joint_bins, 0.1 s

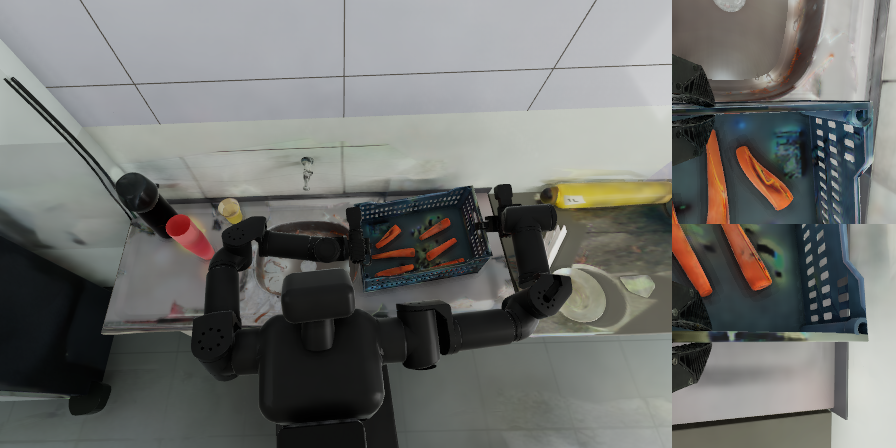R joints -23 -78 16 -79 -65 67 17, 434 -618 160, 39 0 -92, -3 -100 -1, 10. L joints -80 8 -99 -104 140 -12 80, 389 -153 160, 39 -13 -91, -3 -99 13, 9. Camera -123 -39 1359, 46 -2 -89, -8 -100 -1

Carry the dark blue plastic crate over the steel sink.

135 123 122 123 115 128 122 0 124 133 128 122 131 130 130 0
